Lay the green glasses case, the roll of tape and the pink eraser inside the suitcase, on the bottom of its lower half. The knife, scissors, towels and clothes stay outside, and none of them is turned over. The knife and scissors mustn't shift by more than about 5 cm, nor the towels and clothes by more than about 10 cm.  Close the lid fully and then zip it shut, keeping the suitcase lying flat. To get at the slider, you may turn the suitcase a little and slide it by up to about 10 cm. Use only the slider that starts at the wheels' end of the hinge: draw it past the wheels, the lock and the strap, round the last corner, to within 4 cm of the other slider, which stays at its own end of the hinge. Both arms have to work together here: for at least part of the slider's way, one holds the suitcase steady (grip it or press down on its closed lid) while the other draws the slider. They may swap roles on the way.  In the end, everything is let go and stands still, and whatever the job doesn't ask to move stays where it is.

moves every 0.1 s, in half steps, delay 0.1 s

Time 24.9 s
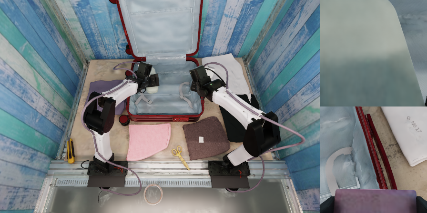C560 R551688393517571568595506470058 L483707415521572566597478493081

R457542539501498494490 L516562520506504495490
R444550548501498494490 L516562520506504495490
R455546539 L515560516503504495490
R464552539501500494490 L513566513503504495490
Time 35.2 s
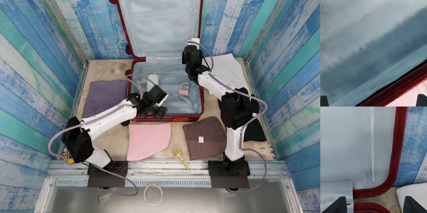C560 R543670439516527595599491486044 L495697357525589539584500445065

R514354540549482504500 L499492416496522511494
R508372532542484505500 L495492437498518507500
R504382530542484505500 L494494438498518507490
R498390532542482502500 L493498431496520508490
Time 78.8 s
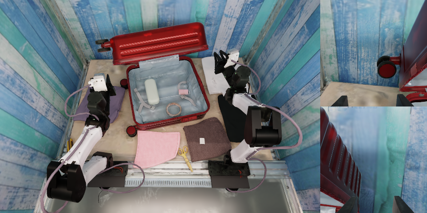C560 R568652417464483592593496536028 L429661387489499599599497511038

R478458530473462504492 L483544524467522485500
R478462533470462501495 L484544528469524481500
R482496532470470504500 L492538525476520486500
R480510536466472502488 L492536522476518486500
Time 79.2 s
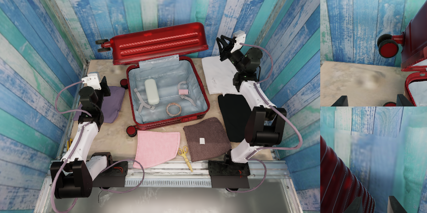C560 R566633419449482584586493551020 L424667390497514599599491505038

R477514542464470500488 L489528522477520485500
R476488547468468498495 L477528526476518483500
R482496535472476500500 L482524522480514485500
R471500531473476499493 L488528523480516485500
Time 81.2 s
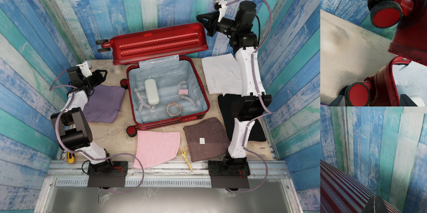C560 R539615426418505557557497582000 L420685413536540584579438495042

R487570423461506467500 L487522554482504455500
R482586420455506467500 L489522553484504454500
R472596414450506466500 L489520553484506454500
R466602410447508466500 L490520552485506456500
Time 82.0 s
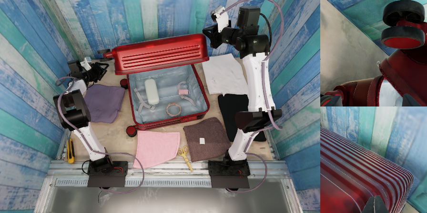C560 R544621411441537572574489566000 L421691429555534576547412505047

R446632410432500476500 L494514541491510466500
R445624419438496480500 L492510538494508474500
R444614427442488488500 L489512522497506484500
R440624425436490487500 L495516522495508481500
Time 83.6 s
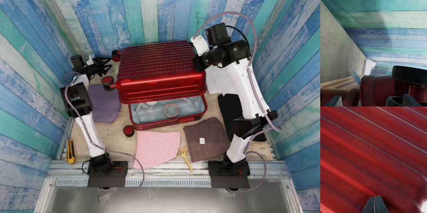C560 R534648390465578551581497559000 L424695442575518564511402514047

R501624448454524475500 L538540521487520477500
R504620451456526474500 L533534519488520479500
R506616462459522474500 L542538520487524477500
R509612472462520474500 L549542520486528476500
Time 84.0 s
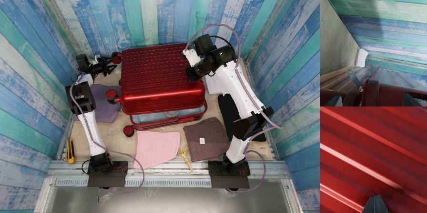C560 R531662384473588539584501554000 L430698446582513556502402519047

R512596480466516476500 L538538513488522482500
R511602488464512475500 L543542506486524483500
R509604492466510474500 L542538505486524486500
R511602491466508474500 L539538507489522486500
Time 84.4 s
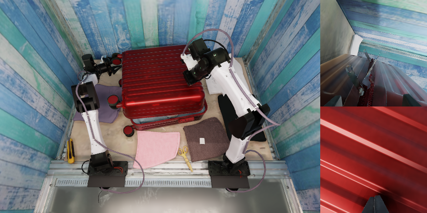C560 R531669383478592533586503551000 L437701448588508547496403525047

R513586487470508475500 L540540501487522487500
R515568483474508477500 L539542497488520489500
R515554480479506481500 L532536498491516492500
R515548480481506482500 L524532498492514493500
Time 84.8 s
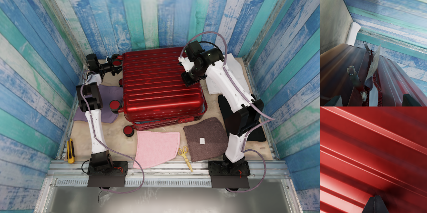C560 R530675385481594528587503550000 L443704449592505538492405531047

R515546480481506482500 L520530499495512494500
R515546480481506482500 L520530499496512495500
R515544483482506484500 L523534500496512495500
R513536484484504487500 L523534500495512497500
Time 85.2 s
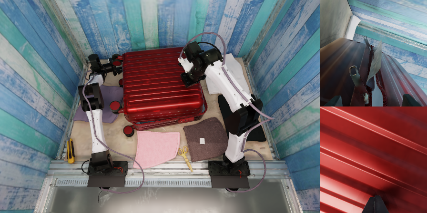C560 R531676384483595527587502549000 L445704449594503534491406534047

R513536484484502487500 L517532499497508497500
R513536484483502488500 L507530499496506498500
R513536484484502490500 L503530500
R513536484484502490500 L503530500
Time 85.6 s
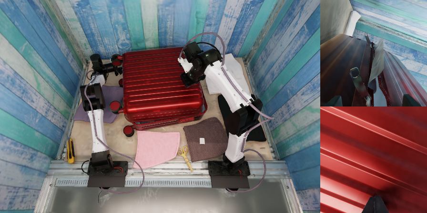C560 R531676384484595528588501548000 L448705449595503532491407535047

R513536484484502490500 L502530499
R513536484484502490500 L502530499
R513536484484502490500 L500524500
R513536484484502490500 L498512501
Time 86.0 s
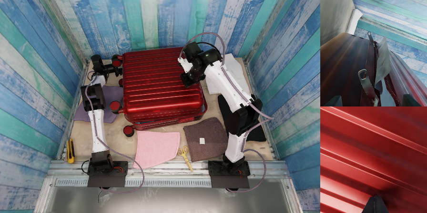C560 R531676384484595528588501548000 L448708448595503530491407536047

R513536484484502490500
R513536484484502490500
R513536484484502490500
R512536486484502490500
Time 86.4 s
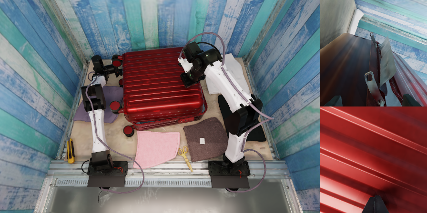C560 R531676384484595528588501548000 L448709448595503530491407535047

R513536484484502490500
R506526495480502488500 L515494503500502500500
R500516503477500485500 L529490505
R500514503479500486500 L529490505
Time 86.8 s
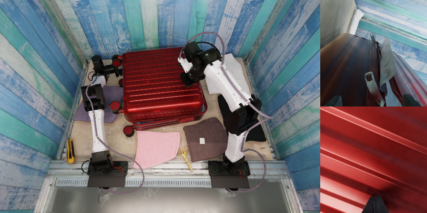C560 R530676385485596525588501548000 L449708449596503529492407535047

R502516496484500490500 L532496505
R506516488488500492500 L526498510
R505514491491500495500 L520496512497498500500
R505514491491500495500 L517498512
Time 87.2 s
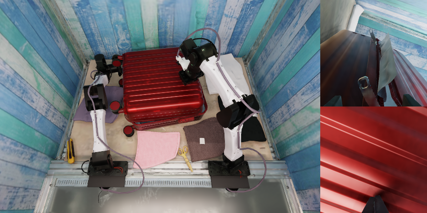C560 R530676386488597521588500548000 L453707449596502527493406534047

R505514491491500495500 L519504511
R505514491492500496500 L520508509494496499500
R505514491492500496500 L523508510494496499500
R505514491492500496500 L526508510494498499500
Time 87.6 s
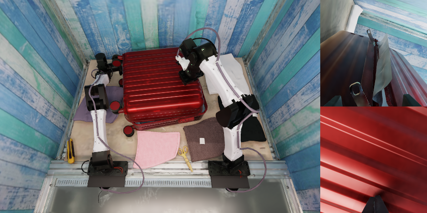C560 R530676386489597521588500548000 L455706449596502527493406533047

R505514491492500496500 L525508508
R505514491492500496500 L521508507494498499500
R505514491492500496500 L518510503493498498500
R505514491492500496500 L517512502493498498500
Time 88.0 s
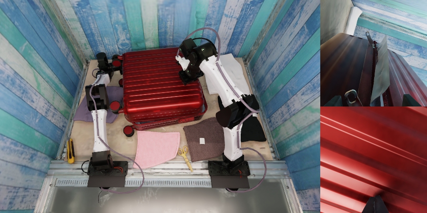C560 R530676386489597521588500548000 L456706450596502528493406532047

R505514491492500496500 L517512502493500498500
R505514491492500496500 L516512500494500499500
R505514491492500496500 L516510500
R505514491492500496500 L514508499
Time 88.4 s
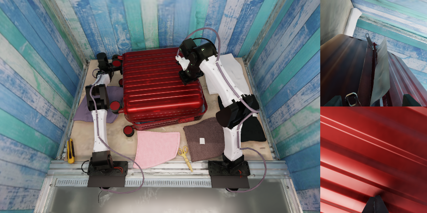C560 R530676386489597521588500548000 L456706451596503529492406534047

R505514491492500496500 L513508497
R505514491492500496500 L510508497
R505514491492500496500 L509506495
R505514491492500496500 L508506494
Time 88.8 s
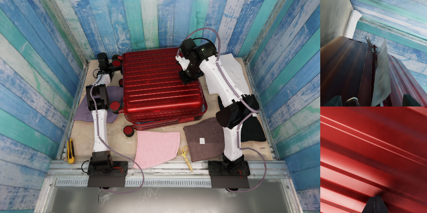C560 R530676386489597521588500548000 L457706452595503530492406534047

R505514491492500496500 L508504494
R505514491492500496500 L508504494
R505514491492500496500 L505504493499504498460
R504514492492500496500 L502504496499504498460
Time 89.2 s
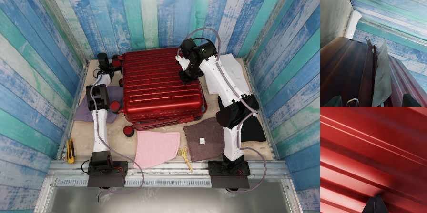C560 R530676386489597521588500548000 L457706452595503531492407535037

R504514492492500496500 L501506492500506500473
R504514492495500497500 L506516485497508500489
R504514492495500497500 L506516485497508500489
R504514492495500497500 L504516486497508500489
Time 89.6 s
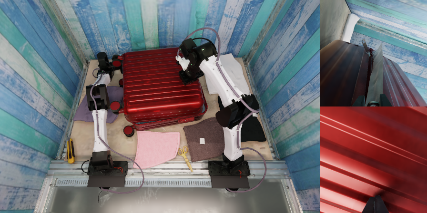C560 R530676386489597521588500548000 L456705453595503532491406534012

R502514493495500497500 L504516486497508500490
R502514493495500497500 L504516486497508500490
R504514492495500497500 L506516485497508500490
R504514492493500498500 L504516486497508500490
R502514493493500498500 L483512485497510497490
R502514493493500498500 L463508486499512493490
R504514492493500498500 L442506475501504494490
R502514493495500497500 L424500466506494498490
R502514493495500497500 L414494454515484503491
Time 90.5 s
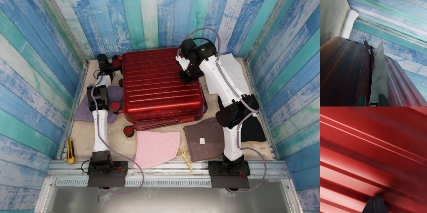C560 R530676386489597520588500548000 L456707452595500531488408537010

R502514493495500497500 L413482447530482509492
R501514494 L421480443535478515492
R500514497 L434478443538476518492
R499514498 L448480445532470521492
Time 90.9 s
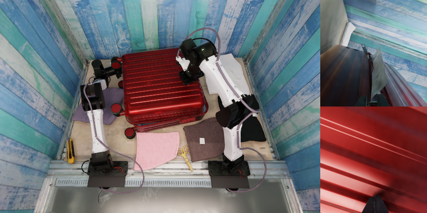C560 R531676385490598520588499548000 L446707447590501544485406532009

R499514498 L467482447528468519492
R499514498 L483484450519466518492
R499514498 L492486452514466514492
R499514498 L501488448506466511492
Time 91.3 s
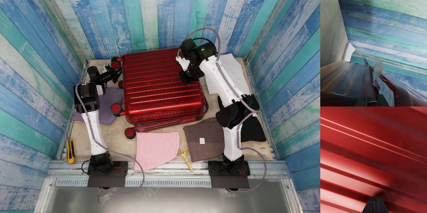C560 R531676385490598520588499548000 L440706440579503562485404523009

R499514498 L509492444498466507492
R499514498 L512492439498466504492
R499514498 L514492437498468504492
R499514498 L513492433503474503492
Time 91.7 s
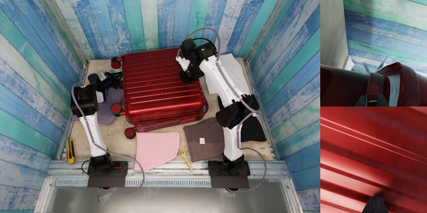C560 R531676385490598520588499548000 L440707430566506575483404523009

R499514498 L513492430504478502492
R499514498 L515488429512492506492
R499514498 L515486429520508509492
R499514498 L517484425528522516492
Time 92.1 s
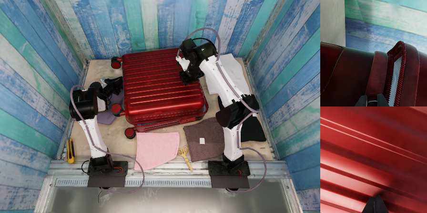C560 R531676385490598520588499548000 L440706421556505583481404519009

R499514498 L519482418530532522492
R499514498 L520480407532534531492
R499514498 L521478398533534538492
R499514498 L523480392527534537492
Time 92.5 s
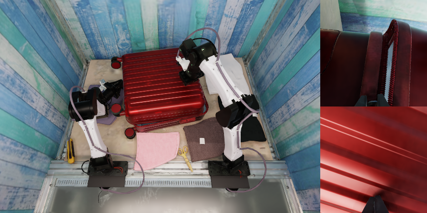C560 R531676385490598520588499548000 L440705414558500581489401508009

R499514498 L523482389523534535492
R499514498 L523486389516540526492
R499514498 L525490387509544518492
R499514498 L527492386504548512492
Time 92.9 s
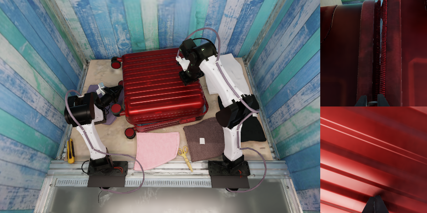C560 R531676385490598520588499548000 L441704403563503578503400501009

R499514498 L527492381502550509492
R499514498 L527494378499552506492
R499514498 L529494377498554504492
R499514498 L529496379498552501492
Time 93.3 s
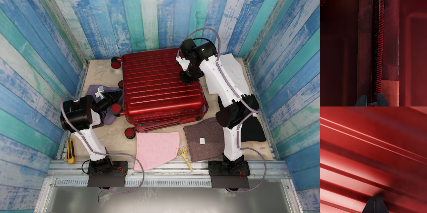C560 R531676385490598520588499548000 L442704392572506569507400502009

R499514498 L528496385498550501492
R499514498 L527496393499546498492
R499514498 L525496410500540497492
R499514498 L524498414499534493492
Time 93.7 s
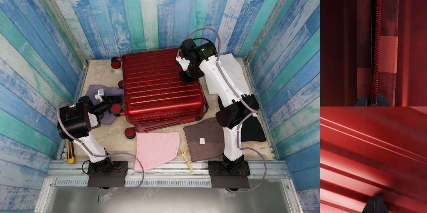C560 R531676385490598520588499548000 L444703383579510560511401502009

R499514498 L524496419498530491492
R499514498 L523498420498526491492
R499514498 L523498423498524491492
R499514498 L522498426498524491492
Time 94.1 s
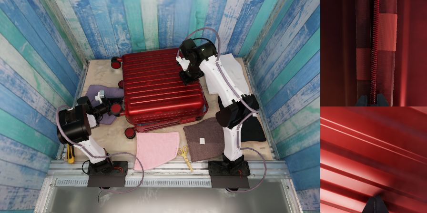C560 R531676385490598520588499548000 L444703379582511556512401501009

R499514498 L521498427498522488492
R499514498 L522498428498520488492
R499514498 L521498434498520488492
R499514498 L519498444498518491492
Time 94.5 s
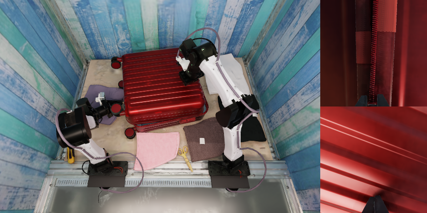C560 R531676385490598520588499548000 L445703375584511554512401501009

R499514498 L517498448498516491492
R499514498 L518498452498516491492
R499514498 L518498455500514490492
R499514498 L516498456500514490492
